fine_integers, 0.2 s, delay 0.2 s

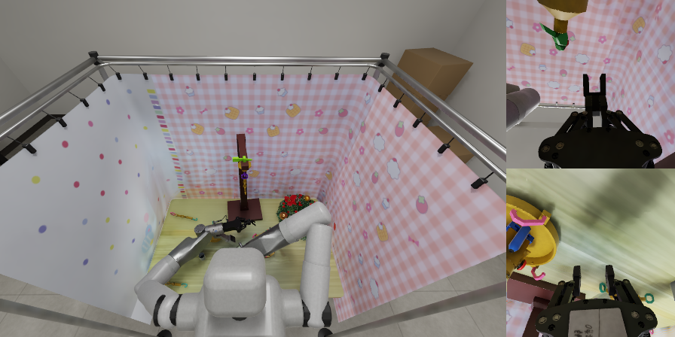R 275 -1 102, 31 5 -95, -55 82 -13, 30. L 411 -11 210, 15 -97 18, 97 10 -24, 8. Camera -113 -31 1173, 69 0 -72, 0 -100 1
27515,-68,10224,-8477,26992,-646,3005,41126,-1122,21020,8568,12806,-13602,821

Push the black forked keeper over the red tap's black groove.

27531,-80,10230,-8476,26978,-662,3108,40423,-2596,17820,12283,12971,-12977,0
